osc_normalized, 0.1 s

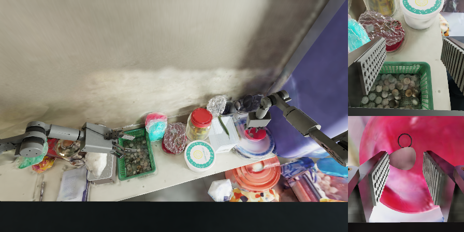R 558 -465 104, 15 -24 -96, -10 -97 23, 34. L 368 174 303, 18 -68 -71, -97 -25 -1, 55. Base. Head 0 54. Camera 61 1 943, 58 0 -81, 0 -100 1

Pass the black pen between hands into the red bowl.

[0.025, 0.028, 0.161, 0.032, -0.014, -0.022, 0.11, 0.000, 0.000, 0.000, 0.000, 0.000, 0.000, -0.39, 0.000, 0.000, 0.000, 0.000, 0.000]
